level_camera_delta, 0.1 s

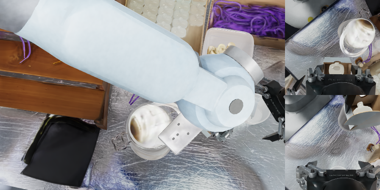R 230 861 188, -35 93 -6, -49 -13 86, 103. L 119 783 169, 10 99 11, -69 0 72, 68. Camera 1008, 0 96 27, 100 0 0

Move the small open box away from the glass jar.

R513504511495492492501 L530520486500499498497
